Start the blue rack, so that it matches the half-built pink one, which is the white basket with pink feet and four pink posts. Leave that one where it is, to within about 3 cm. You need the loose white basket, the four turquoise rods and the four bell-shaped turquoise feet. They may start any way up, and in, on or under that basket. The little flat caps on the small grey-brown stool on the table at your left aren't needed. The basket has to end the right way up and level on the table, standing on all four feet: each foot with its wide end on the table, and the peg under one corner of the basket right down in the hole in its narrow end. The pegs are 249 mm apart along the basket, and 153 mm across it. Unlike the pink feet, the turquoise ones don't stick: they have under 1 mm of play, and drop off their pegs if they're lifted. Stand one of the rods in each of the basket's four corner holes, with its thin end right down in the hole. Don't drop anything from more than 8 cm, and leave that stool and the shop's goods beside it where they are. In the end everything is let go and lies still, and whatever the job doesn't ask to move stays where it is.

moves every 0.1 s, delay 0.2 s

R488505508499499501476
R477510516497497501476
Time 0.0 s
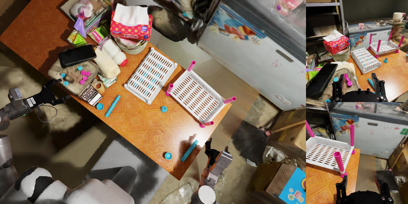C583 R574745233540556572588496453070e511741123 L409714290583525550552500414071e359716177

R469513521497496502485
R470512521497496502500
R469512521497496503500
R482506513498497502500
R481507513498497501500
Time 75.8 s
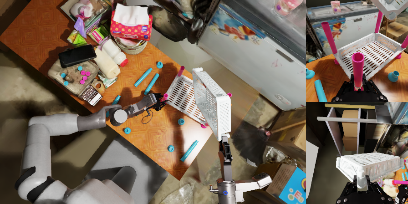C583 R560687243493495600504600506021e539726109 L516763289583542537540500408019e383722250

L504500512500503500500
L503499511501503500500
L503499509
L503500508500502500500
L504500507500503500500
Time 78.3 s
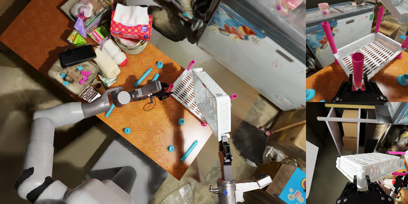C583 R560687243493495600504600506021e539726109 L523764299588541522525500403034e389719256

hold
hold
L491496499e491497499
L472488496e471490496
L458482492e457483494
L464484490e463484494
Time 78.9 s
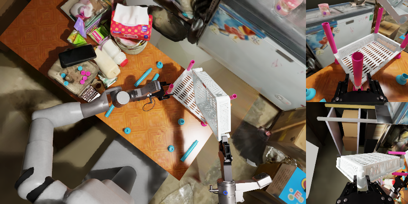C583 R560687243493495600504600506021e539726109 L520762299588541522524500403045e387718256

L483493492e483492496
L495499496
hold
hold
hold
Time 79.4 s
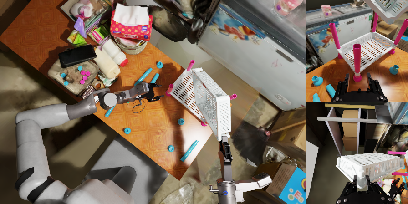C583 R560687243493495600504600506021e539726109 L510757296588541522525500403045e376714254

L500502508501499501500e503502500
L502504527502497504500e512507501
L503507551503494507500e524513502
L501508569502490508500e533517502
L496514573499487509500e539517502
L493519565494486509500e542515501
L491523550491487508500e540511501
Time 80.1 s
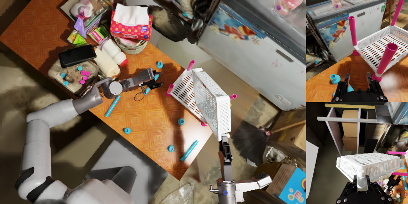C583 R560687243493495600504600506021e539726109 L509762317580551532534507406045e385718255

L493521533490490506500e533507500
L496515517493494504500e522504500
L500504506497497501500e510502500
hold
hold
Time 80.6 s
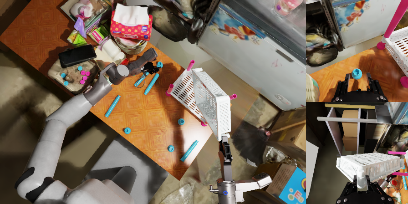C583 R560687243493495600504600506021e539726109 L505772336567564538549500413045e401723255

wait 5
L503506503e504500501
L509518508e514499502
L513527509501500499500e522499503
L511524506e518499502
L504513502e509499501
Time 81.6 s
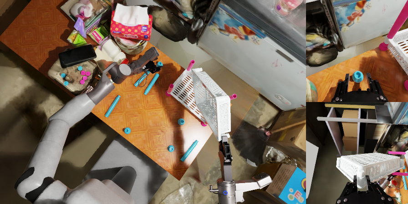C583 R560687243493495600504600506021e539726109 L507776338567563538549500413045e404723256

L501503501
hold
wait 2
L501500499500501500494
L500500499500501501494
L500500500500500501488
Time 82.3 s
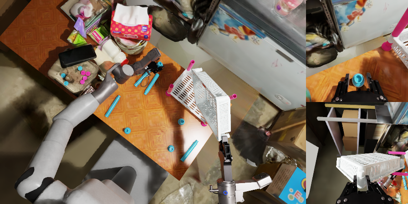C583 R560687243493495600504600506021e539726109 L509780339567563538549500413044e409723256

L500500500500500500488
L500500500500500500488
L500500500500500500488
L500500500500500500488
L500500500500500500488
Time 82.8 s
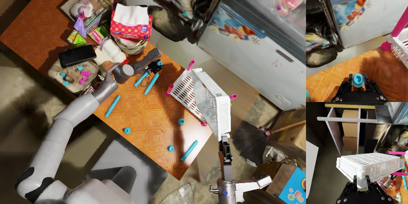C583 R560687243493495600504600506021e539726109 L509780339567564538549500413026e409723256

L500500500500500500489
L500500500500500500494
L498495500500500500494e497500500
L495480499499499499494e490499501
L490462498499499499504e481498501
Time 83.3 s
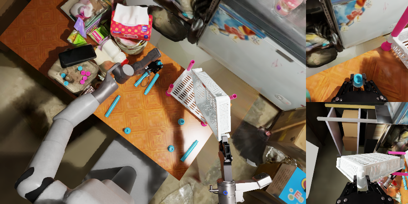C583 R560687243493495600504600506021e539726109 L509780339567564538549500413021e408722256

L486449497e476497502
L485446493e475496501
L486453491502501500500e478496500
L490470492e485497500
L496487496e493499500
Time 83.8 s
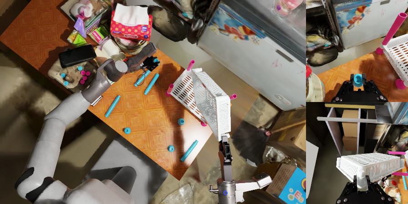C583 R560687243493494600504600506021e539726109 L504760336567564538550499413021e400721257

L498498499
hold
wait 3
L501502496500501500500e499503497
L504508484500504498500e498509490
L508515466500507496500e496518479
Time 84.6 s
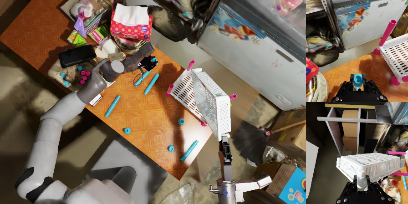C583 R560687243493494600504600506021e539726109 L502755335567564538549500413021e396722256

L508521452499509496500e493526468
L503524443498510495500e491529458
L494525440498510495500e487529450
L483527440499509497500e483525443
L473527443499507499500e481520439
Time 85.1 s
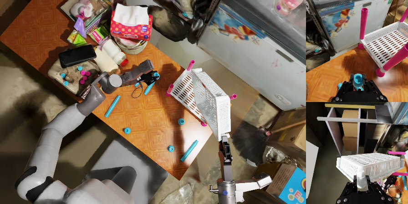C583 R560687243493494600504600506021e539726109 L504763315576559528536498407021e393731242

L465527447499505501500e481514439
L461525455500504503500e482507442
L461522462500503504500e484502450
L467516472499502504500e488499462
L479510482499501503500e493498477
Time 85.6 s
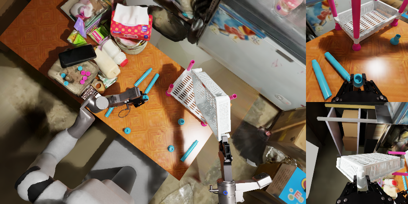C583 R560687243493494600504600506021e539726109 L488775289577561519524500403021e385739215

L492503493e497499490
L499501497
hold
hold
hold
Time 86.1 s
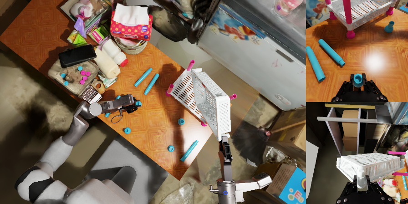C583 R560687243493494600504600506021e539726109 L481779283575564518523500403021e382738206

L501501500e501500499
L501503500e501500499
L501504500e501500499
L501502500e500500500
hold
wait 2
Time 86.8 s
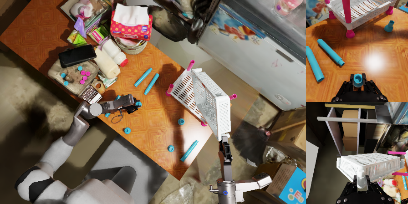C583 R560687243493494600504600506021e539726109 L481780283575564518523500403021e382738205

hold
L500500501e500500500
Le500500500
L500500501e500500500
L499500501e500500500
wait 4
L500501500500500500527
L500501500500500500527
L500500500500500500518
hold
hold
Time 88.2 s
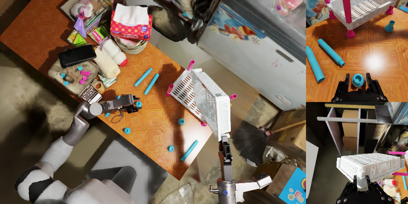C583 R560687243493494600504600506021e539726109 L481780284575563518523500403044e382738206

hold
L495490500e494498500
L485473498e483493500
L483468496e480491500
L491482497e488494500
L498496498
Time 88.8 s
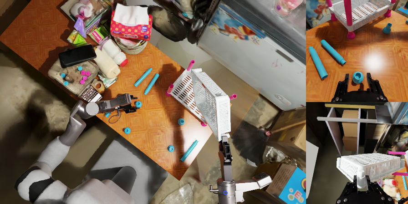C583 R560687243493494600504600506021e539726109 L478774283575563518523500403046e379737206

hold
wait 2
L506495502502501499500e502501502
L522482510506503494500e512505508
L544463521511506487500e524510517
L561444527516508482500e536512525
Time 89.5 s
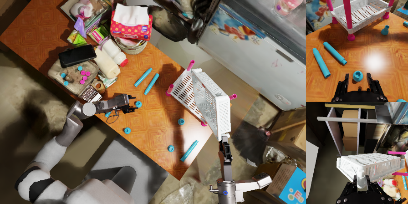C583 R560687243493494600504600506021e539726109 L478769283577562518522502402046e378737207

L572425527520510478500e545511531
L577409521523512475500e551507536
L575398513525513475500e554501539
L568395503525513476500e554495539
L558398494523513478500e551490536
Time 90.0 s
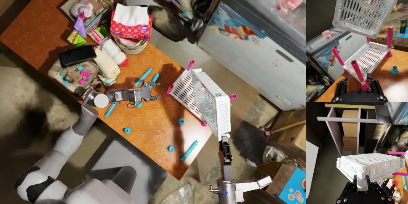C583 R560687243493494600504600506021e539726109 L511734294596524517510530405046e397740221

L545411488520511481500e544487531
L532430486516509485500e533487523
L519458490510505491500e521491514
L508482496504502497500e509496506
L503496499
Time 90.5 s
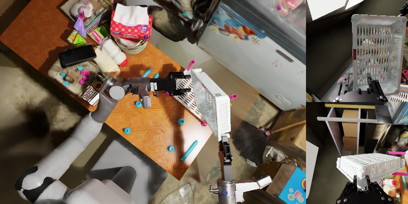C583 R560687243493494600504600506021e539726109 L534691290599487500508559420046e417736235

hold
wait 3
L513498500e509496504
L537495501498501499500e524489511
L544493499e528486513
L525496497e516491507
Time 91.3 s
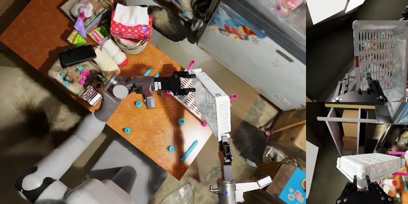C583 R560687243493494600504600506021e539726109 L539688290599486499508560421046e421735238

L506497499
hold
hold
hold
L500500501500500500460
L500500501500500500460
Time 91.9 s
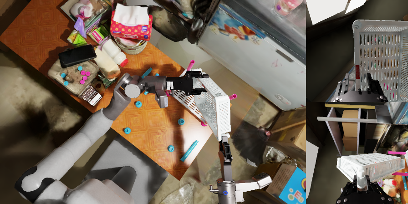C583 R560687243493494600504600506021e539726109 L548687290599485498507559420046e427732241

L500499500500500500467
L500499500500500500487e491497509
L500500500500500500489e490497510
L500500500501500501489
L500500500500500500489
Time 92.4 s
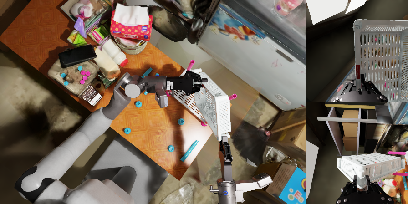C583 R560686243494494600504600506021e539726109 L548687290599485498507559420012e426731242

hold
hold
hold
hold
hold
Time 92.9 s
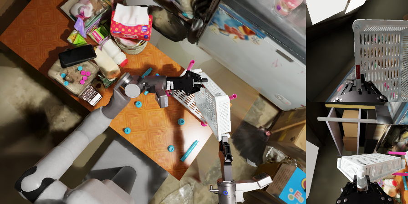C583 R560686243494494600504600506021e539726109 L548687290599486498507559420012e425731243

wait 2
R500501500500501500527
R500501500500501500527
R500500500500500500522
R501499500500500500506e496505505
Re496505505
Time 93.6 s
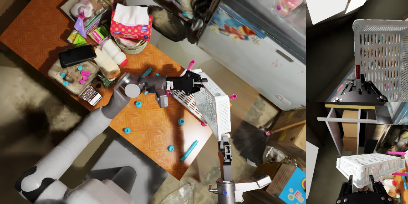C583 R560687243494494600504600506044e539726109 L548687290599485498507559420012e425731243

R502498500
hold
hold
hold
hold
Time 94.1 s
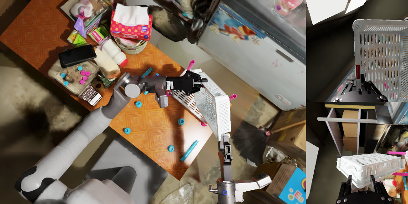C583 R560687243494494600504600506046e538727110 L548687290599485498507559420012e425731243

hold
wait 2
R500501488
R501502475
R504510470497500496500
R507518470495500491500e480500481
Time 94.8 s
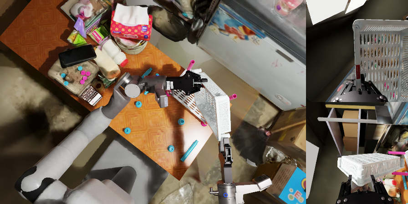C583 R560686240494494600504600506046e536727108 L548687290599485498507559420012e425731243

R506515480496501493500e482504491
R508518490495502492500
R508525494493500487500
R510529496492500485500
R511529498491500485500
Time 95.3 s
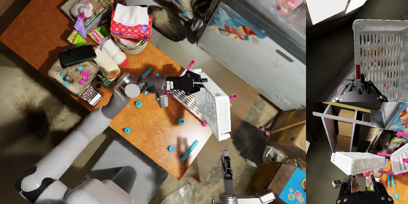C583 R563694229494503600520598498046e530727101 L548687290599485498507559420012e425731243

R509529500491500485500
R509529500492500485500e501500501
R508529499492499485500e500501501
R509528499492500485500
R506528497492500485500
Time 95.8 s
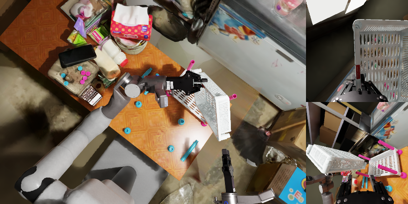C583 R569710228498520598547586483046e531725100 L548687290599485498507559420012e425731243

R503529495491500485500
R501530491491500485500
R498529489492499486500
R495531485491499486500
R492530482491499485500
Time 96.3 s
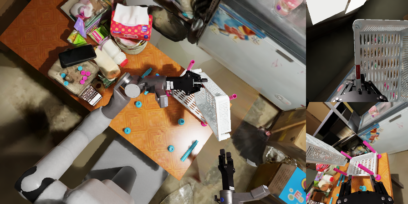C583 R573724226507533594570566471046e530723096 L548687290599485498507559420012e425731243

R490530480491499485500
R490531479491500485500
R490531479491500485500
R488531479491499486500
R488529481491499488500
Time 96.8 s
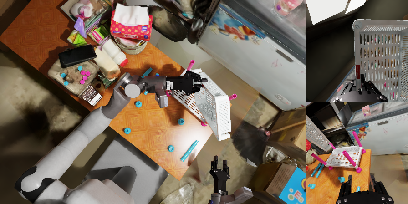C583 R572739216520543588585537462046e524716085 L548687290599485498507559420012e425731243

R489525484493499490500
R492520487495499492500
R494513492496499496500
R495510494497499496500
R495509495497499495500
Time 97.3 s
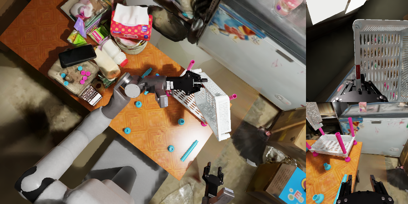C583 R569750208529548582590514460046e520710078 L548687290599485498507559420012e425731243

R494510494497500496500
R495507495498500497500
R495507496498499498500
R496507496498499497500
R497507496499500497500
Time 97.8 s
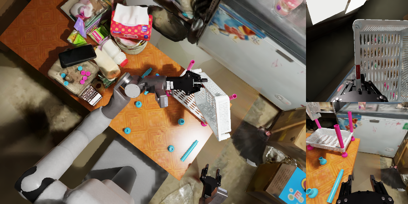C583 R568754205533550580591505459046e519708077 L548687290599485498507559420012e425731243

R497507496498500498500
R497505497
R498502499
R498501501
R498500501
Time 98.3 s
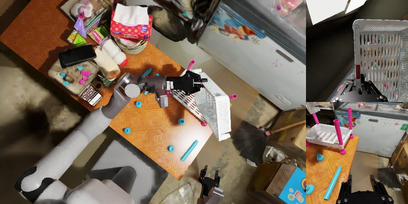C583 R568756203535550579591500459046e519707076 L548687290599485498507559420012e425731243

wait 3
L502500497500501501490e500499502
L508502489500503504490e500496507
L516505478499506508490e501491513
L522509467498509511490e502486519
L524516459498511515490e502482523
L522528455498512521490e501477527
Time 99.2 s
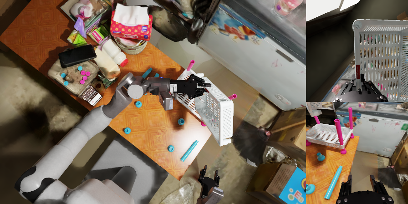C583 R567757203535550579591500459046e519707076 L552689284599493492498558419012e425728247

L515540455499511525490e500473529
L505552459499509529490e498469530
L493563467499507532490e496466529
L479571479500504535490e495464528
L464574493500500536490e493463525
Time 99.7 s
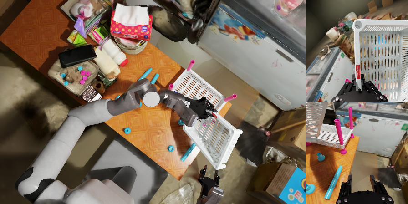C583 R567757203535550579591500459046e519707076 L559709262590534474460543419012e424715260

L451571505500497536490e491463523
L441567515501494536490e490463520
L436557522501491534490e490465516
L435546525500489531490e490469513
L439534525500489526490e490473510
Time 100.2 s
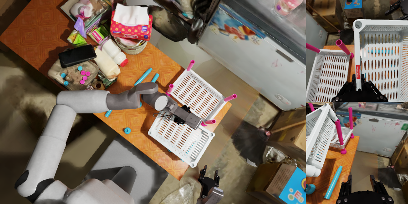C583 R567757203535550579591500459046e519707076 L536745261553581474447508416012e420698272

L447524521500490521490e491478507
L459515516500492516490e493484505
L476508510500495509490e496490503
L491503504500498503490e498496501
L497501501
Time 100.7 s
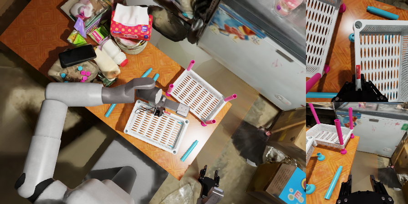C583 R567757203535550579591500459046e519707076 L510759271522595479462489408012e416686276

hold
hold
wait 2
L500513500499500501490e503506498
L500538500498500502490e508516495
L498546499497500502490e509519494
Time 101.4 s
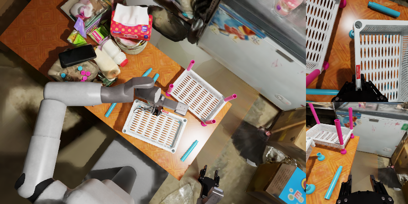C583 R567757203535550579591500459046e519707076 L509761271520596480463488408012e415686276

L496528497497500502490e505512496
L499507498
L502500498
L501500498
hold
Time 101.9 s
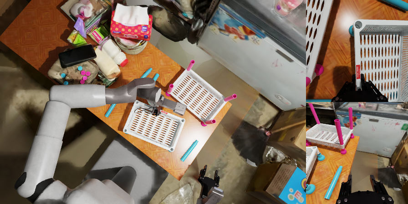C583 R567757203535550579591500459046e519707076 L508773272518596477464485408012e417691275

hold
Le501500500
L501500499501501499490e500500500
L501500499e500500500
Le500500500
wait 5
L500501500
L500503501500499501490
L500503501
L501503500
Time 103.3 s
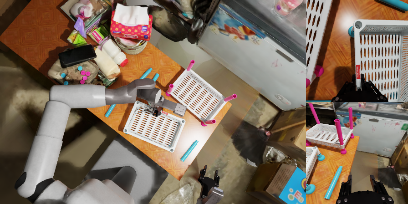C583 R567757203535550579591500459046e519707076 L508773271519596478463486408012e417691275

L501503500
L500503500
L500503500
L501503500
Le502495501
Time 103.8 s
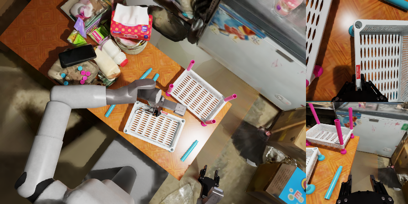C583 R567757203535550579591500459046e519707076 L508774271518596478464486408012e418691274

Le502494501
L500499503
L501498502
L501499501
hold
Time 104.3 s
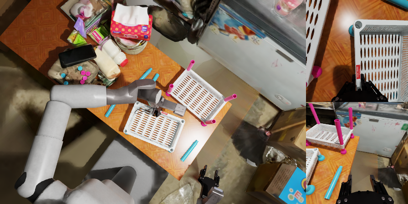C583 R567757203535550579591500459046e519707076 L508775271518596478464485408012e418691275

hold
L501501500e500500500
L500504500e499502499
L499505500499500499490e498503499
L499504499e498503499
L499502500
hold
L499501501
L499501501
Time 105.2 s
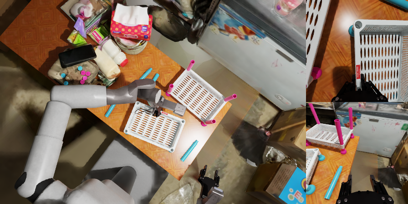C583 R567757203535550579591500459046e519707076 L508776271519595477464485408012e418691274

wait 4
L500501500500500500529
L500501500500500500529
L500500500500500500522
L500500500500500500506
hold
hold
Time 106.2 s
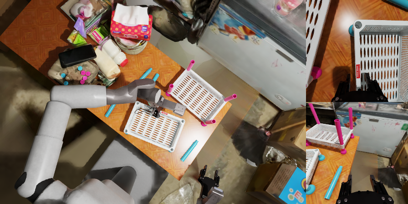C583 R567757203535550579591500459046e519707076 L508776271519595477464485408039e418691274

hold
L499494501
L499488502
L499484502
L499484501
L499490500
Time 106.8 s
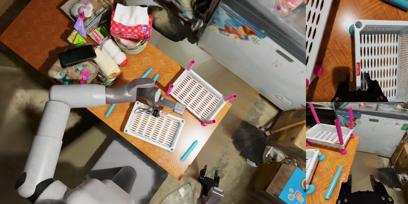C583 R567757203535550579591500459047e519707076 L508774272519595477464485408040e417690275

L498491504501497498500
L495490507501495497500
L494490508501494496500e481496502
L494491507502494496500
L495493506502496498500
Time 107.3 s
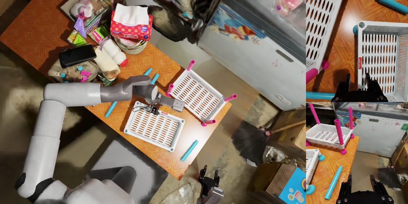C583 R567757203535550579591500459047e519707076 L507768275524595479468488406040e413689276

L495495506501494496500
L494497509502491494500
L491499510502490494500
L495500504500495497500e486499499
L495500504500495497500e487497499
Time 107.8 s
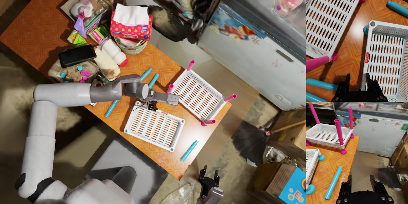C583 R567757203535550579591500459047e519707076 L504765280534593488480495402040e403690275

L494498512503492495500
L492499512503491494500
L495500504501495496500
L495500503500495496500
L495499508502492494500e483500496
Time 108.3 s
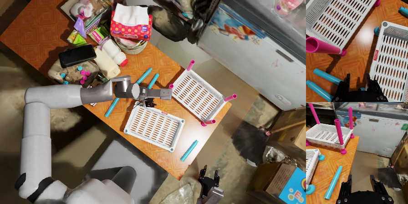C583 R567757203535550579591500459047e519707076 L501765285542590496493499400040e395693273

L492500511502490494500e481500495
L494501505501495497500
L495501505501495496500
L495500508502492494500
L492502510502490494500
